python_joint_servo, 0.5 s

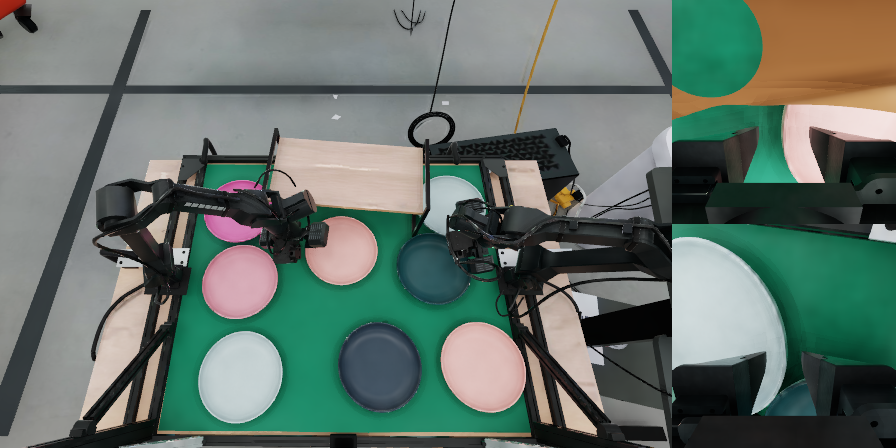R joints -22 58 26 -46 18 -35, 113 -329 39, 37 7 -93, -91 -18 -38, 31. L joints 18 101 57 -26 9 113, 87 101 31, -4 -37 -93, -11 -92 37, 45. Camera -238 11 906, 41 1 -91, 1 -100 -1
right.servo_j([-0.381, 1.016, 0.453, -0.800, 0.321, -0.612])
right.gripper.move(0.031)
left.servo_j([0.308, 1.757, 0.996, -0.453, 0.151, 1.965])
left.gripper.move(0.045)

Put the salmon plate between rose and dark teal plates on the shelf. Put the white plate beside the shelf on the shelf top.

right.servo_j([-0.388, 1.025, 0.448, -0.785, 0.319, -0.623])
right.gripper.move(0.030)
left.servo_j([0.302, 1.773, 0.981, -0.413, 0.147, 1.971])
left.gripper.move(0.044)
